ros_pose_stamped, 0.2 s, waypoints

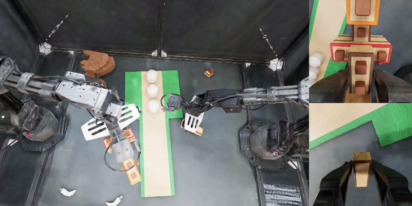R 49 -138 57, -3 20 -98, 96 -27 -9, 31. L -64 112 253, 5 4 -100, -53 85 1, 31. Camera -260 -17 867, 44 2 -90, 8 -100 1
right_pose: {position: {x: 0.0489, y: -0.1379, z: 0.0573}, orientation: {x: -0.795, y: -0.597, z: -0.049, w: 0.092}}
right_gripper: {position: 0.0310}
left_pose: {position: {x: -0.0639, y: 0.1120, z: 0.2531}, orientation: {x: -0.274, y: 0.961, z: 0.011, w: 0.027}}
left_gripper: {position: 0.0307}

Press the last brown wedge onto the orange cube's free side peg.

right_pose: {position: {x: 0.0325, y: -0.1339, z: 0.0892}, orientation: {x: -0.774, y: -0.569, z: -0.156, w: 0.230}}
right_gripper: {position: 0.0000}
left_pose: {position: {x: -0.0464, y: 0.0866, z: 0.2628}, orientation: {x: -0.435, y: 0.900, z: 0.014, w: 0.027}}
left_gripper: {position: 0.0000}
